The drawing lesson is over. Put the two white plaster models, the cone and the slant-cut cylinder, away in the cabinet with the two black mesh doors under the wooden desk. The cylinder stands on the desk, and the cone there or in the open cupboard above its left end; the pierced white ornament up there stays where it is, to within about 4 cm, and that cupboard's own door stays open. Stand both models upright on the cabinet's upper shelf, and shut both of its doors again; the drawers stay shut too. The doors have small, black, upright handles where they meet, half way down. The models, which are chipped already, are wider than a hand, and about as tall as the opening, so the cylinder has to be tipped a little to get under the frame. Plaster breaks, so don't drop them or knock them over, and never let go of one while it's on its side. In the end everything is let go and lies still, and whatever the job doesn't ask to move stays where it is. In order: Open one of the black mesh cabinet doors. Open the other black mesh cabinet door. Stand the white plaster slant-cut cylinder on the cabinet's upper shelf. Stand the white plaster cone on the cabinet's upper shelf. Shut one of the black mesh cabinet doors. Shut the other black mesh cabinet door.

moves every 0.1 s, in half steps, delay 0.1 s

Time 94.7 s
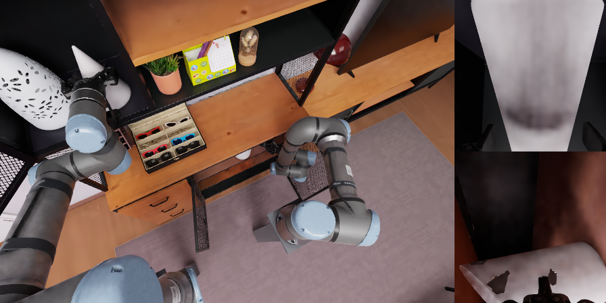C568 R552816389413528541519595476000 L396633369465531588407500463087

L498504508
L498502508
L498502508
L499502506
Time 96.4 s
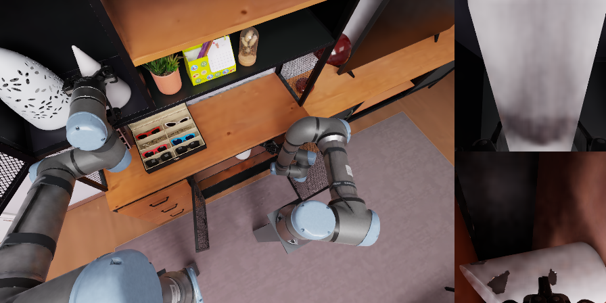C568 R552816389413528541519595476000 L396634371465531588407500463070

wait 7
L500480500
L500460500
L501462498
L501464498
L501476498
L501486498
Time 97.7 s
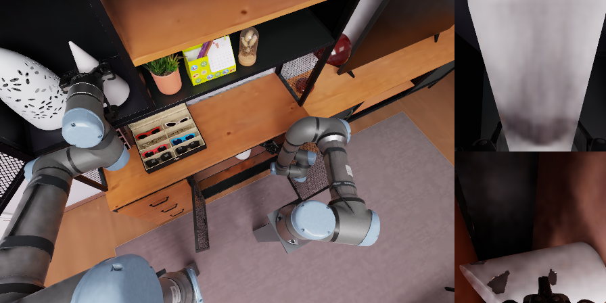C568 R552816389413528541519595476000 L396631371465531588407500463070

L501490498
L501492498
L500494500
hold
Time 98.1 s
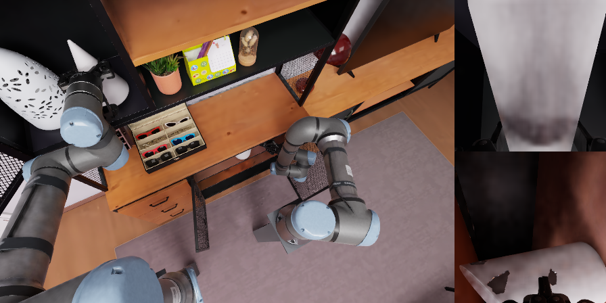C568 R552816389413528541519595476000 L396629371465531588407500463070

hold
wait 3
R507496499499504497500 L506502489
R513494498500508496500 L512502479
R520490497499512493500 L519500469
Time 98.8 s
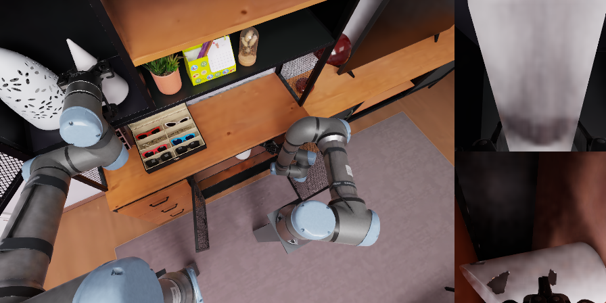C568 R553816389413528541519595475000 L396629371465531588407500463070

R523488499500514491500 L523502462
R526488498499516490500 L525500459
R526488498499516490500 L526500457
R526488498499516490500 L523500458
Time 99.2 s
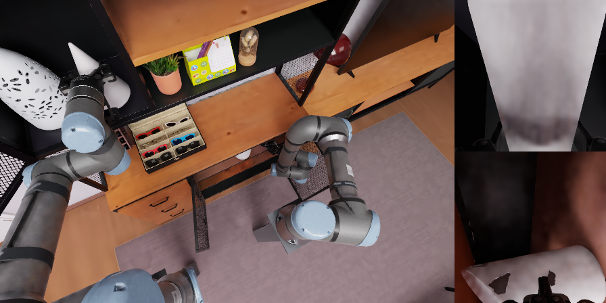C568 R555815389416531545521594474000 L399628367465531588407500463070

R526486498499516490500 L524500456
R529486498499516490500 L524502456
R529486498500516488500 L526502457
R529486498500516488500 L526502457
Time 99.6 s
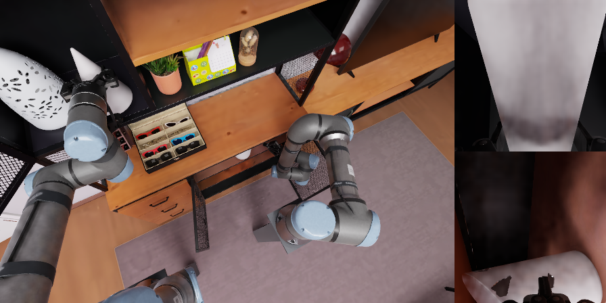C568 R558814389421535551523593472000 L402628362465531588407500463070

R530484499500516488500 L526500457
R530484499499516490500 L526500457
R529484498500514491500 L524500456
R530486496499514490500 L524502456
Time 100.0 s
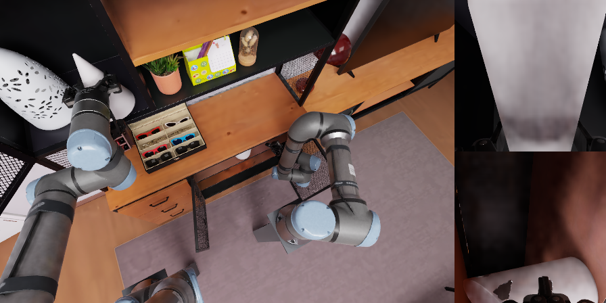C568 R562812388426538556525592470000 L405628356465530589407500463070

R530486496498514492500 L524502456
R531486497496516491500 L526502457
R531484497496516491500 L526502457
R531484497495516493500 L526502457
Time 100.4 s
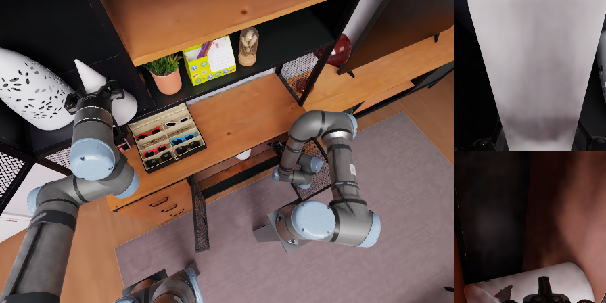C568 R565811388431542559527591468000 L408627351465530589407500463070

R531484497495516493500 L526504457
R531486497495516493500 L523504458
R531486497494516494500 L523504458
R530486496491514495500 L523504458
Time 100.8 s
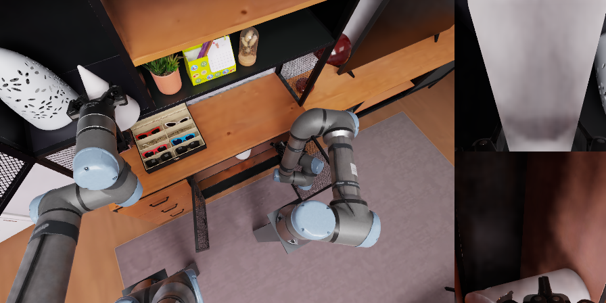C568 R569809387437545563528589464000 L411627346465530589407500463070

R530486496490514497500 L526502457
R530486496490514497500 L526502457
R530486496488514498500 L526504457
R530486496488514498500 L526504457
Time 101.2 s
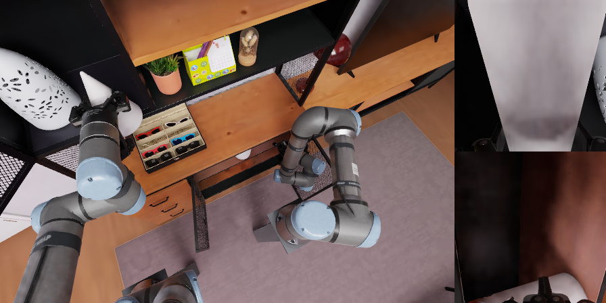C568 R572808387441549565527587459000 L414627341465530589407500463070

R529486498488514498500 L525504459
R527486497487514499500 L527506460
R527486497487514499500 L528508461
R527488497486512501500 L530510462
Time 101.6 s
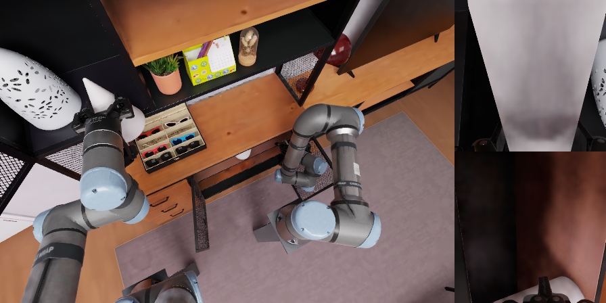C568 R576806386445552565525585453000 L417627337465530589407500463070

R528488495486512501500 L532512463
R530488496485512503500 L532514463
R530486496485512503500 L532514463
R527488497486512504500 L530514466
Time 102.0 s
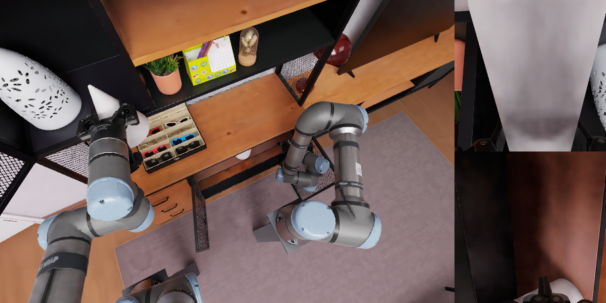C568 R579805386448556565522582447000 L420628332465530589407500463070

R527488497486512504500 L531516469
R528488495485512503500 L533520470
R528486495485512503500 L533524473
R528486495485512503500 L535524474
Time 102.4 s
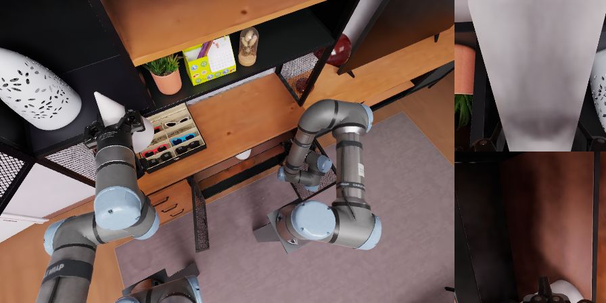C568 R582804385451559564518579441000 L424629328465531588407500463070

R528486495484512505500 L535526474
R528486495484512505500 L535526474
R528486495482512504500 L533530477500504500490
R528488495482512504500 L532534483
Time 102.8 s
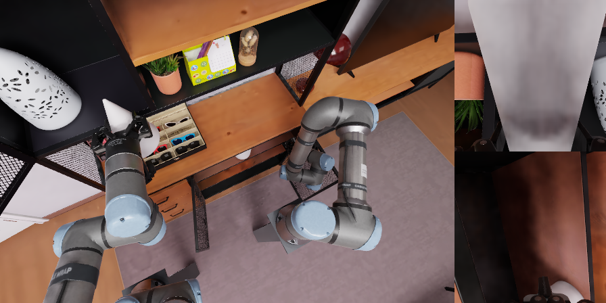C568 R585802385453563562514575435000 L428632325465531588407500463070

R528488495483512502500 L530538487498506499490
R528488495485512503500 L530542491497506501490
R528488495485512503500 L529544493497506501490
R528486495485512503500 L529544493499506502490
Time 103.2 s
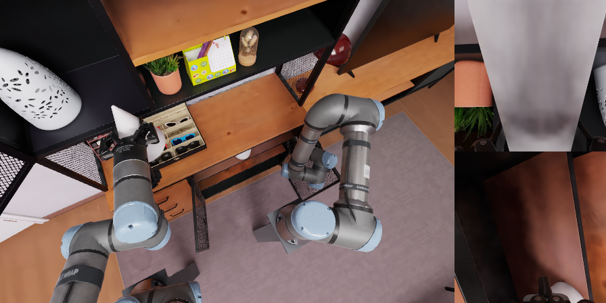C568 R589801384455566560509570429000 L432635324467531589406500465070

R523488495486512504500 L526540494
R523488495486512504500 L524540497500506500490
R523488495486510504500 L523542499500506500490
R525488496486510504500 L522544501498506499490
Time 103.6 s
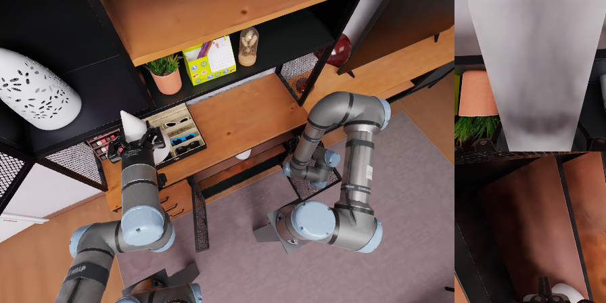C568 R592799384457569558505566425000 L435640323469531590406500467070

R527488497485510503500 L521548503498508499490
R528488495485512503500 L521548503498508499490
R528488495485512503500 L523550504500508500490
R528488495485512503500 L523548504500508500490
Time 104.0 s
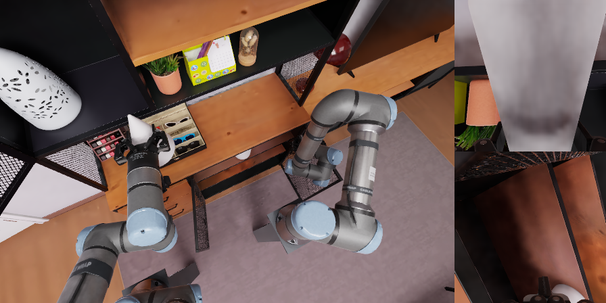C568 R595798383459572556501561421000 L438645323471531591405500470070

R526488494486512504500 L523548504500508500490
R526486494486512504500 L523548504500508500490
R526486494486512504500 L523548504499508502490
R526486494486512504500 L523550504499508502490
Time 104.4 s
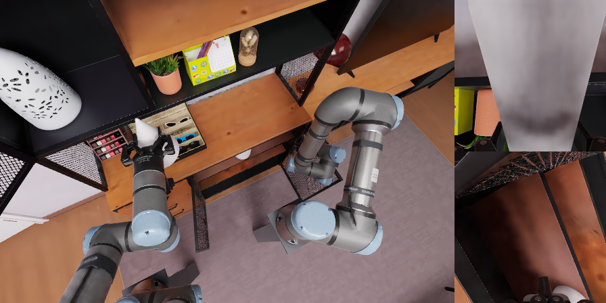C568 R598797383460575553496557418000 L441650324474530592404500473070

R528488495485512503500 L523550504499508502490
R528488495485512503500 L523550504498508499490
R525488496485512503500 L521548503498508499490
R525488496486512504500 L521546503498508499490
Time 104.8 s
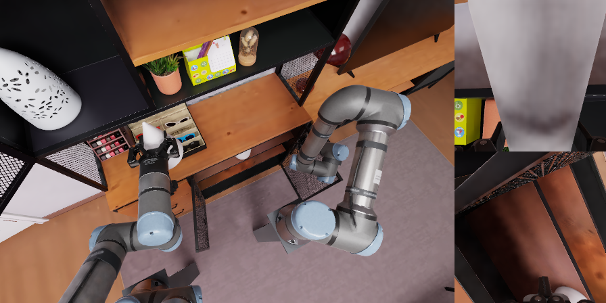C568 R601795382462577551491551415000 L444656325477530593403500476070

R525488496486512504500 L521546503500508500490
R525488496486512504500 L523548504500508500490
R526488494487514502500 L523548504500506500490
R526488494487514502500 L523548504499506502490
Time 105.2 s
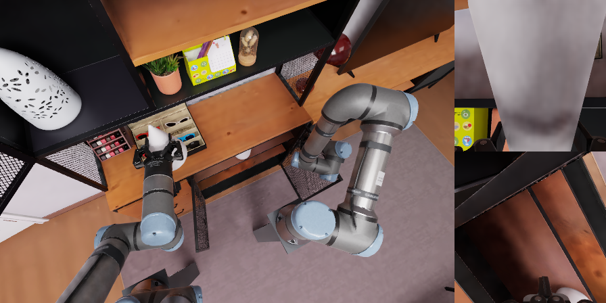C568 R604794382463580548486546412000 L446661325480531593402500479070

R526488494487514502500 L523548504499506502490
R525488496487514502500 L521546503499506502490
R525488496489514503500 L521546503498506499490
R525488496489514503500 L522548501498506499490
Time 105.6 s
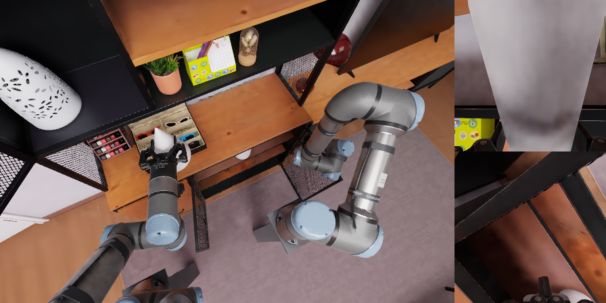C568 R607793381465582546480541411000 L449666326483530594402500482070

R526488494489514503500 L522548501498506499490
R528488495489514503500 L522548501
R528488495489514503500 L524548502500504500490
R528488495489516503500 L524548502500504500490
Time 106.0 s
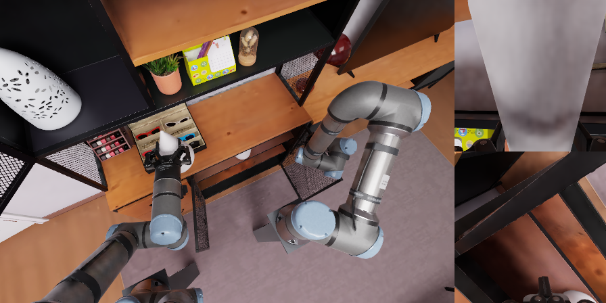C568 R610791380467583544475537411000 L451671326485531594401500484070

R526488494489514503500 L522546501
R526488494489516503500 L522546501
R528488495489516503500 L522546501500504500490
R528488495489516503500 L522548501
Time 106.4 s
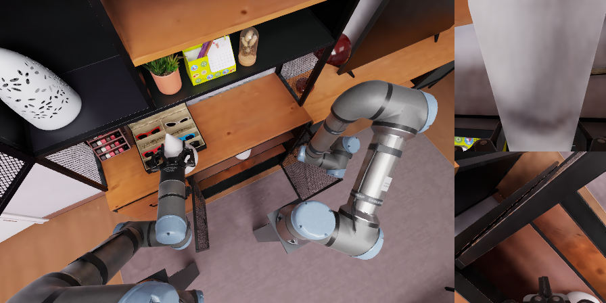C568 R613790380468585542469533411000 L454676327486531594401500486070

R530488496490516501500 L522548501
R530488496490516501500 L522548501
R530488496490516501500 L522548501
R530488496490516501500 L522544501
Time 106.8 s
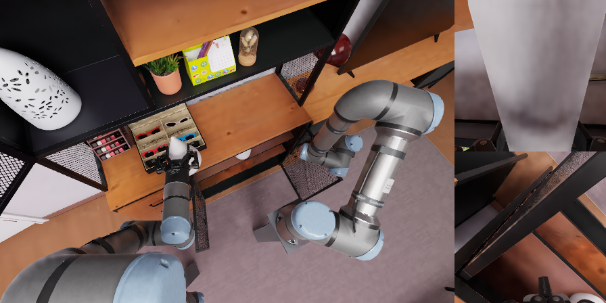C568 R617789379470586541462529412000 L457682327487530594401500487070

R528488495490516501500 L522544501
R527490497492516502500 L522544501
R529490498492516502500 L522544501
R529490498492516502500 L522544501498498499490
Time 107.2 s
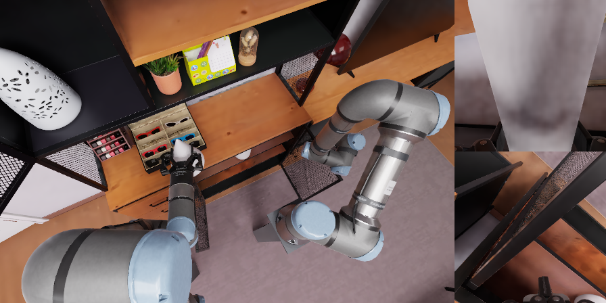C568 R620788379472588539456525413000 L460687327488530594401500487070

R529490498490516501500 L522546501
R529490498490516501500 L522546501499496502490
R526490498490516501500 L522544501
R526490498492516502500 L522544501
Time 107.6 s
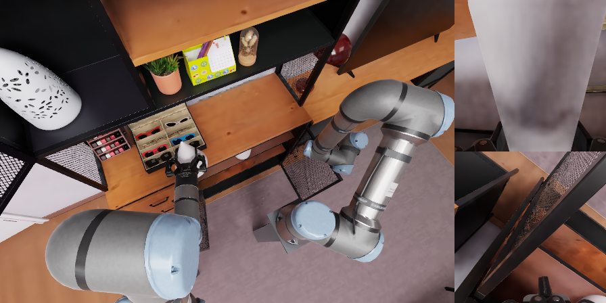C568 R623787378474589537451521416000 L462692327487531594401500486070

R528490499492516502500 L522544501500496500490
R529490498492516502500 L523544499
R529490498489516503500 L523544499500494500490
R529490498489516503500 L523546499
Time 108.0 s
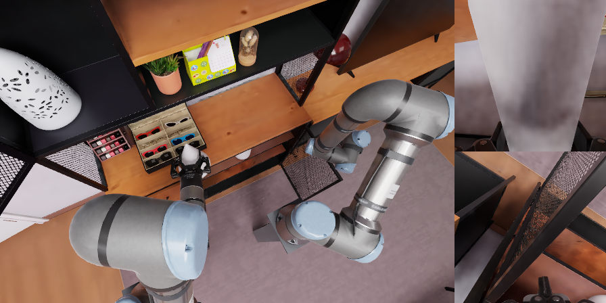C568 R626786378475590536445517418000 L465697327485531594401500485070

R529492498489516503500 L523546499
R529492498492516502500 L523544499500494500490
R529492498492516502500 L523544499
R530492499492516502500 L523544499
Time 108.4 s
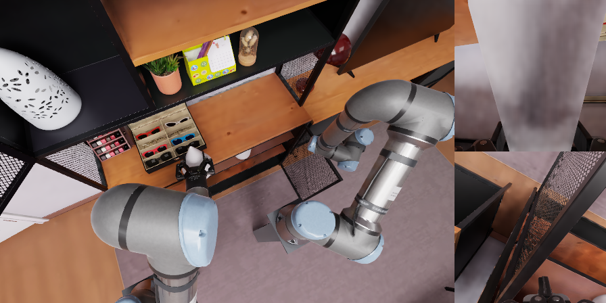C568 R630785377477591533439513422000 L468702328483531594402500483070

R530492499490516501500 L523544499498494499490
R531492497490516501500 L522544501
R531490497490516501500 L522546501500494500490
R533490498490516501500 L523546499
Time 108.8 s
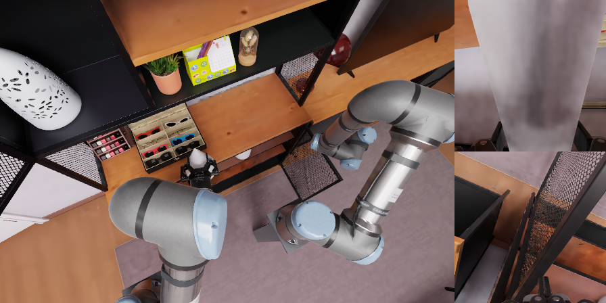C568 R633784377478592531434510425000 L471707328482531593402500481070

R530492499492516502500 L522544498500494500490
R530492499492516502500 L522544498
R530492499492516502500 L522544498500494500490
R530492499492516502500 L523544499
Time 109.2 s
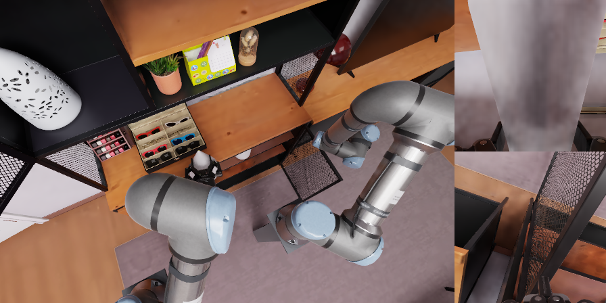C568 R637783376479593529429506429000 L474713328480531593402500478070

R530492499490516501500 L523546499500494500490
R530492499490516501500 L523546499
R530492499490516501500 L523546499500494500490
R529492498490516501500 L523544499
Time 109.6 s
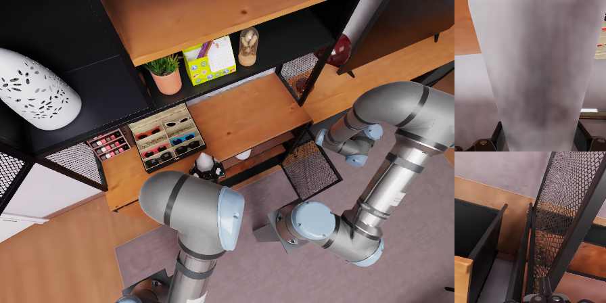C568 R640783376480594527425503434000 L477718328478531593403500476070

R523506499495512502500 L521544500499494502490
R518520501496508500500 L521544500
R512532502 L521544500497494501490
R507544499 L523546499
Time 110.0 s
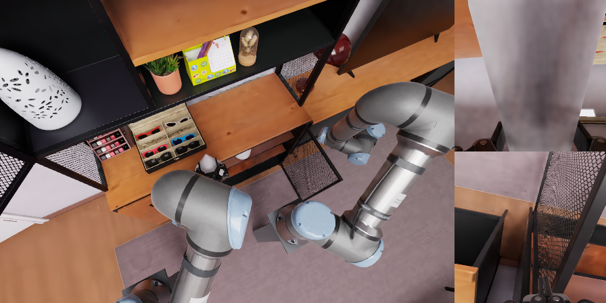C568 R643783376481595525421501438000 L479723328476530592403500474070

R506548501 L523546499498494499490
R504550500 L523546499
R504550500 L523546499500494500490
R496542498501500503500 L522546498
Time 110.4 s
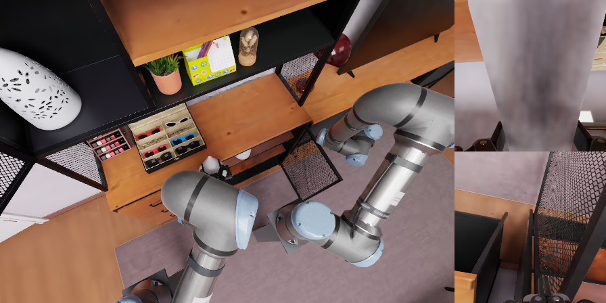C568 R644788376482595524421500439000 L482728328474531591404500472070

R487536495 L521546500
R479528493503500504500 L521548500499496502490
R474524490 L519548499499494502490
R470522488505500503500 L519548499
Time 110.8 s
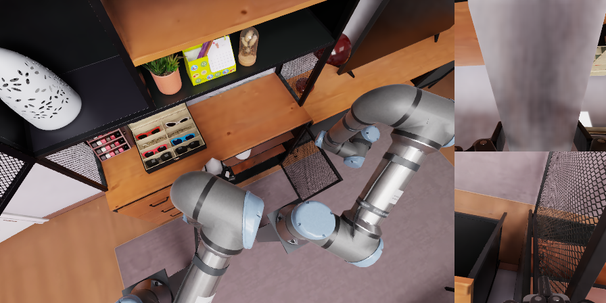C568 R643793376481595525421500439000 L485733328472531591404500470070

R468520487 L519548499
R470520488 L519546499500496500490
R464514487504500505500 L516546500
R460510485504500505500 L516546500500496500490
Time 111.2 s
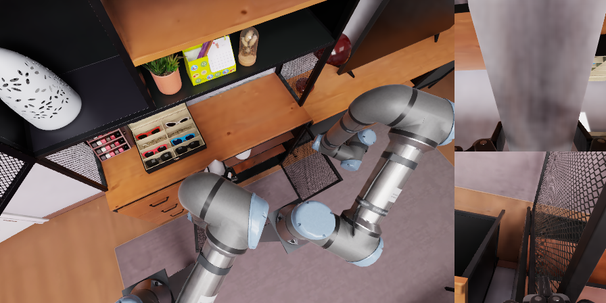C568 R640795375480594527421501439000 L487738328470531590405500469070

R454506484504500505500 L513546501
R452504483504500505500 L513548501498496499490
R451502485506500506500 L513548501497496501490
R450502484506500506500 L513548501497496501490
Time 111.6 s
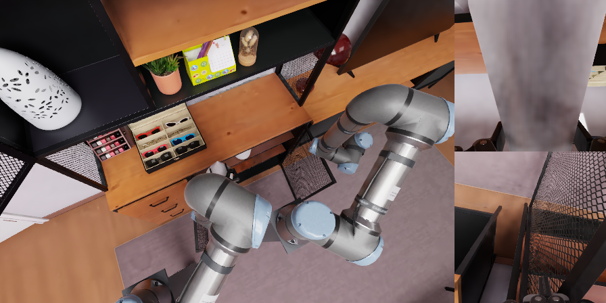C568 R635796373479593529421501439000 L489743328469531590406500467070

R450502484506500506500 L513548501499496502490
R460502485504500505500 L512540500
R458502489504500505500 L509540500
R457502490504500505500 L509540500500496500490
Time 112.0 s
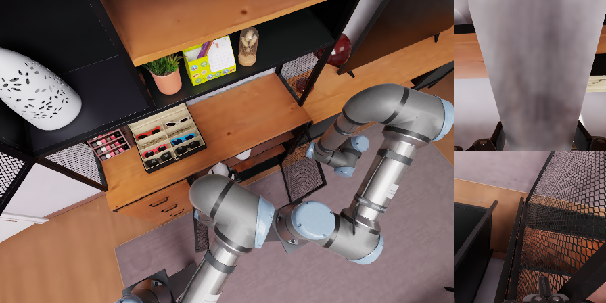C568 R630796372477592531421501439000 L491748329468531589406500466070

R455502491506500506500 L507544499
R450502491506500506500 L506546501
R449502493506500506500 L506548501
R449500493506500506500 L508548502499496502490
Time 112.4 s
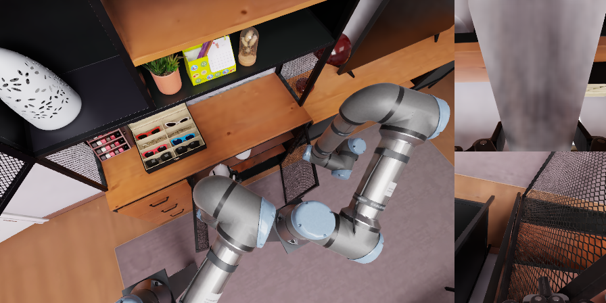C568 R625796371475591533421501439000 L492753329466531589406500465070

R447500493506500506500 L508550502
R457500495504500505500 L506540501
R456500496506500506500 L504540500
R457500499506500506500 L504542500
